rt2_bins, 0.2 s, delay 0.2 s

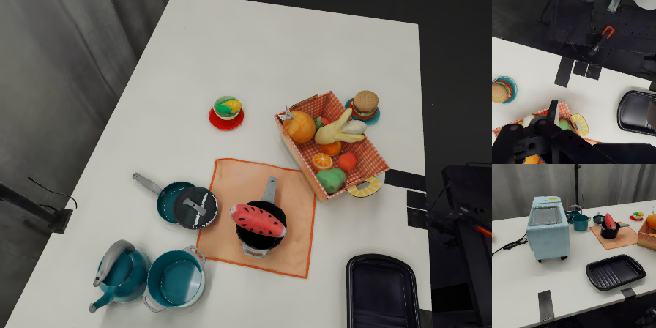R 279 -165 455, -16 -5 -99, -11 99 -3, 88. Camera 703 135 775, 3 -46 -89, -100 -6 0

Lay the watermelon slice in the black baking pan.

0 157 134 109 127 120 122 0
